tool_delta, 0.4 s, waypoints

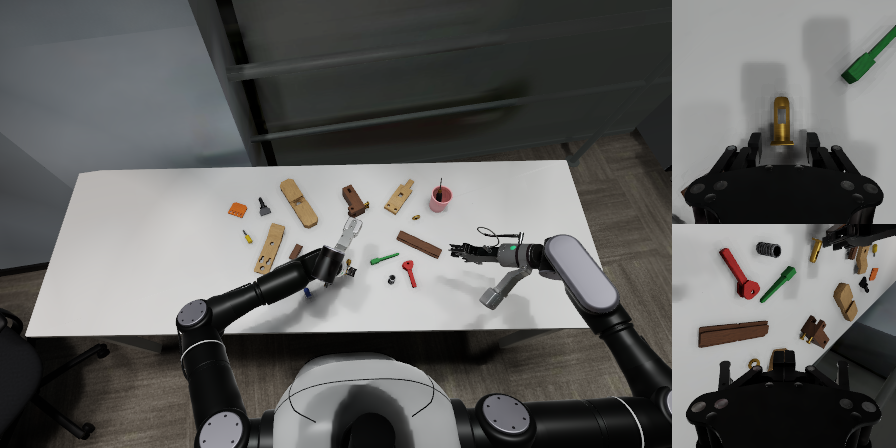R 299 954 363, -64 70 31, -70 -70 14, 0. L 2 1106 377, 16 94 30, 90 -2 -43, 37. Camera 1159, -2 90 43, 100 2 0

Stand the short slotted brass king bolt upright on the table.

L500498500501500501501
